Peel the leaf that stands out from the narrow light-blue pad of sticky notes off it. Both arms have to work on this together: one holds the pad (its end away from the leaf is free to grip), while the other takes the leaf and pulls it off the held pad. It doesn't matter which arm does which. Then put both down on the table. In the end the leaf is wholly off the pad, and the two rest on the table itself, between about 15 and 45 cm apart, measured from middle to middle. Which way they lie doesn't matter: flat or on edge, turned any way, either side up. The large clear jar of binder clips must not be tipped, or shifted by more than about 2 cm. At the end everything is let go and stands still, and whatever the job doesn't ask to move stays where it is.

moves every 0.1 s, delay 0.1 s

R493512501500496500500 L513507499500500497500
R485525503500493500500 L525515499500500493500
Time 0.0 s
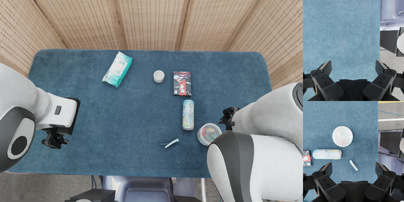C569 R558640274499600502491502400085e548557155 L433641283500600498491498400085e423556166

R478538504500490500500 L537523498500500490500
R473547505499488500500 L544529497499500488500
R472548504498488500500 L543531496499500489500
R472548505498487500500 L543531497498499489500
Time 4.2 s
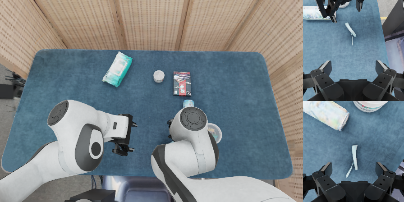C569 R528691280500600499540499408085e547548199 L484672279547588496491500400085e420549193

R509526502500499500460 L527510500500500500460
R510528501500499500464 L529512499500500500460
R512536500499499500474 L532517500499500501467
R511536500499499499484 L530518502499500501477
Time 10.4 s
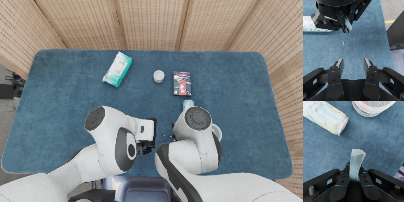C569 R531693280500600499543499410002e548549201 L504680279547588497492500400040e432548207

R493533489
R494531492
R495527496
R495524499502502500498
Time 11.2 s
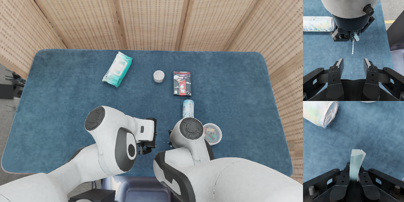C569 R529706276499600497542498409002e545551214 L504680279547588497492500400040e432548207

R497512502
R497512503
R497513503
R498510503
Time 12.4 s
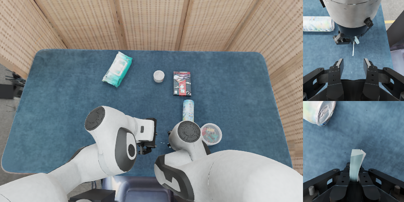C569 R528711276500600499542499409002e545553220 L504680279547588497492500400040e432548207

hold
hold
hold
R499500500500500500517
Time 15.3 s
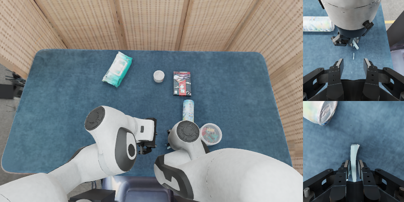C569 R528711276500600499542500409020e544554221 L504680279547588496492500400040e432548207

R509498504500504500506 L500502503500503495500
R509498504500504500500 L500503504500504495500
R509498504500504500500 L500504504501505495500
R510497505500504500500 L500504505501506494500
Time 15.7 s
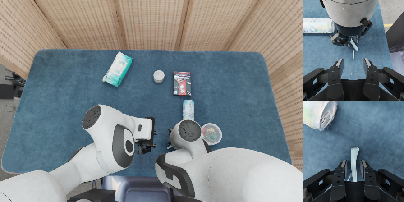C569 R530711277500600500539500408028e545554221 L504680279551586495492499400040e432548208

R510497505500504500500 L500504505501506494500
R508498503 L500504504501504496500
R505498502 L500503504501503497500
R503498500 L500503503502503498500
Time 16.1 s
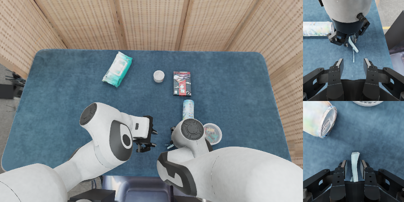C569 R532711279500600500537500407028e545554221 L504680279555583493489499401040e432549209

R502498500 L500502502502503499500
R503499500 L499503502
R502499500 L499502502
R501499499 L499502502
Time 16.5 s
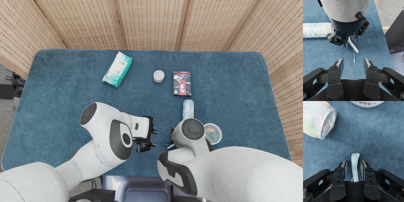C569 R532711279500600500536500407028e545554221 L504680280555583492487500401040e432549210

L499501502
R499499499
R499499499
R499499499
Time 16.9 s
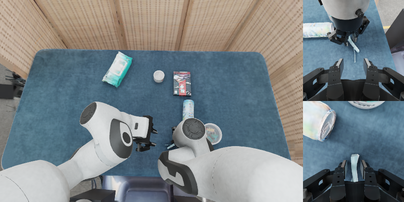C569 R532711279500600500535500406028e546554221 L504681280556583493486500401040e433549211

hold
hold
hold
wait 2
R500498500500500500472
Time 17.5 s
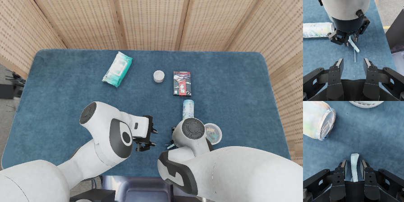C569 R532711279500600500536500407028e546554221 L504681280556583493486500401040e433549211

R500498500500500500472
R500498500500500500476
R500499500500500500486
R500499500500500500490
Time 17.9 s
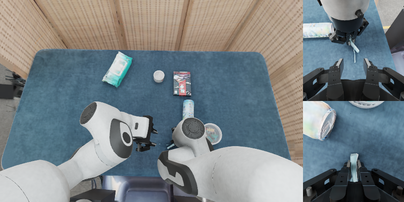C569 R532711279500600499536500407010e546554221 L504681280556583492486500401040e433549211

R500500499500500500490
R500500499500500500490
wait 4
R500483499
R500467499
R500447500
R500432501
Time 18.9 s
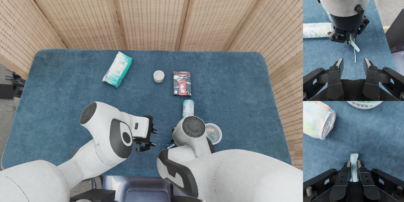C569 R532707278500600498535498406010e546552216 L504681280556583492486500401040e433549211

R501445500
R502464499
R502485497
R502499494
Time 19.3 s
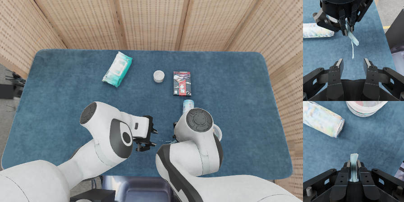C569 R532691280500600500535500406010e548548199 L504681280556583492486500401040e433549211

R502505494
R501505496
R501503498
R500502501
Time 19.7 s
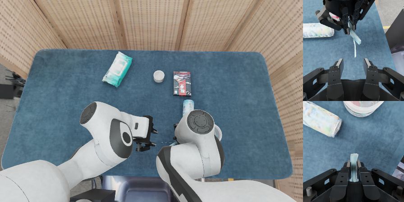C569 R532692278500600499536499407010e548548197 L504681280556583492486500401040e433549211

R500501502
R500501503
R500501503
R500501503
R500501502
hold
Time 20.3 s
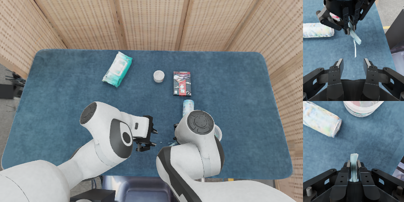C569 R532692278500600499536499407010e548548197 L504681280556583492486500401040e433549211

hold
hold
hold
hold
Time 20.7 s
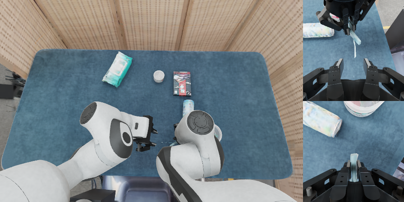C569 R532692279500600500536500407010e548548197 L504681280556583492486500401040e433549211

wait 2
L507509498
L513517496500499500500
L517522496
L517526497
L515527500
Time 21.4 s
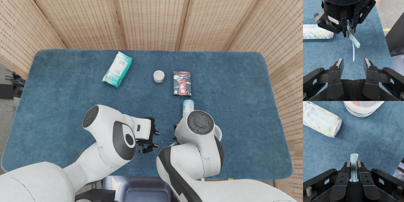C569 R532692279500600500536500407010e548548198 L507682278557582493489499401040e434549211

L514524503
L512521505502501501500
L511519506
L511518506
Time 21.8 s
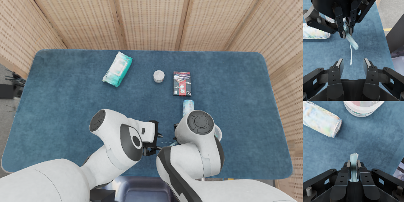C569 R532692279500600500536500407010e548548198 L510686277556582493489499401040e438550215

L510517505
L510517505
L508515505
L507513505
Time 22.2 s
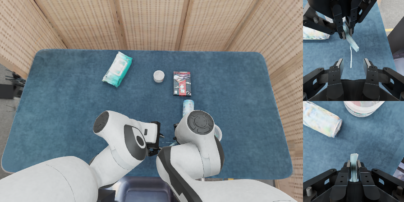C569 R532692279500600500536500407010e548548198 L512689277557582493490499401040e441551217

L505511505
L504510505
L503509505
L503509505
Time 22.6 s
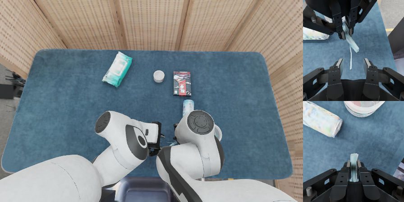C569 R532692279500600500536500407010e548548198 L513690277556582493490499401040e442551218

L503509504
L502507504
L501504503
L500501502
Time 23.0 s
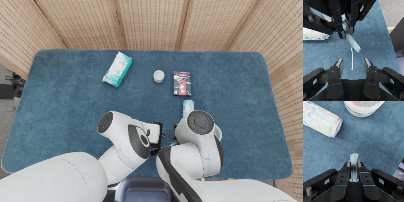C569 R532692279500600500536500407010e548548198 L514692277556583494488500401040e444552219

L499499501
L499497501
L499497500
L499497499
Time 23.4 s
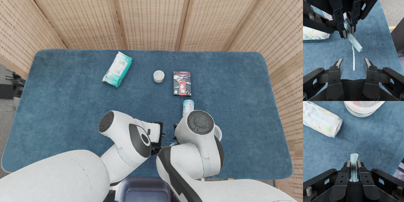C569 R532692279500600500536500407010e548548198 L514692278556583494488501401040e444552220

L499498498
L500498498
L499498498
L499498498
L499498498
L499498498499500500460
L499498498499500500460
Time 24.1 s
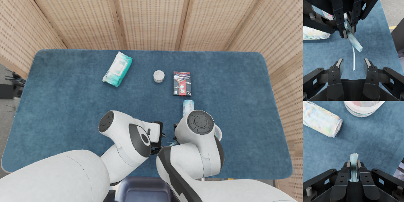C569 R532692279500600500536500407010e548548198 L514692278556583494488501401038e444552220

L499498498499500500463
L499498498499500500473
L499499498499500500482
L499499498499500500492
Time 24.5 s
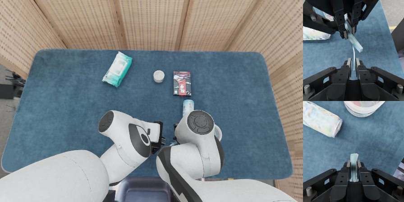C569 R532692279500600500536500407010e548548198 L514692278556583494488501401005e444552220

L499500498
hold
hold
hold
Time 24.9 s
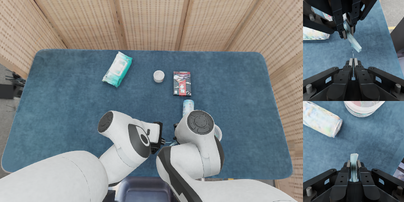C569 R532692279500600500536500407010e548548198 L513692278556583494488500401002e444552220

hold
hold
hold
L497500501
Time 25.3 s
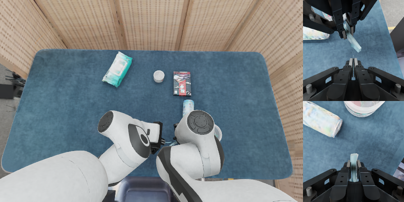C569 R532692279500600500536500407010e548548198 L513692278556583493488500401002e444552220

L494500502
L489500503
L484500504
L475500507
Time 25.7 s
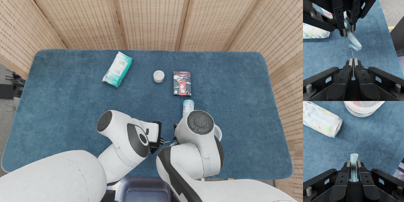C569 R532692279500600500536500407010e548548198 L512692278555583493488500401002e443552220

L467500509
R500505500 L459502510
R500509500 L454504509
R500514500 L451506509
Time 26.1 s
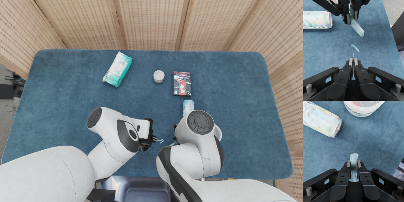C569 R532692279500600499536499407010e548548198 L502693281555583493490498401002e440551220

R499513501 L465505506
R499518503 L466506506502502499499
R499522503 L465508506502502499499
R499526504 L459510507503502499499
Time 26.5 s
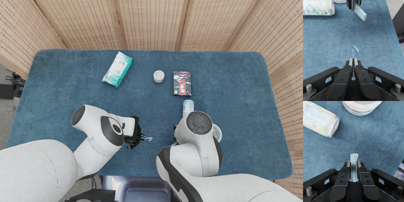C569 R532695278500600498536498407010e548549201 L490694283555583493491498400002e437551220

R500522503 L467508506503502499499
R500523503 L468513507502503499499
R500522504 L472517506502503499499
R499521505 L473520507502503500499
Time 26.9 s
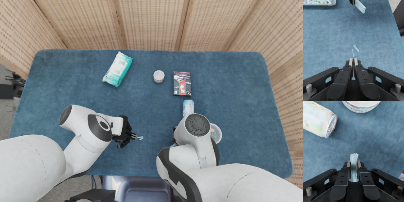C569 R532701277499600498535498406010e547550208 L480696284556583494491499400002e435551222

R499519505 L474523507502503500499
R499516505 L479522507501503500499
R499514505 L485522507
R499511505 L490521508
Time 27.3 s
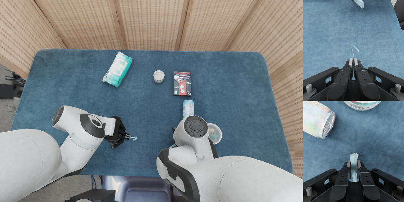C569 R532706277499600498536498407010e546551214 L473700284556582493490499400002e435552225

R499510505 L494520509
R500508505 L496519511
R500508505 L497519511
R500508505 L497518512
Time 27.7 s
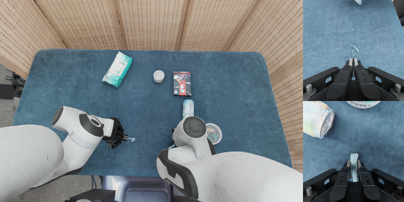C569 R532708277499600497536498407010e546552217 L471703284556583492489498401002e436553228

R500508505 L497518512
R500506505 L497516512
R501504505 L498513512503500500499
R501503505 L499511511503500499499
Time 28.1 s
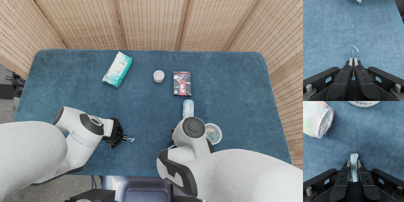C569 R532710277499600497536498407010e546553219 L470706284555583491488497401002e437554230

R501502505 L500509511503500499499
R501502505 L500509511503500499499
R501502503 L500509511
R501502502 L500508509
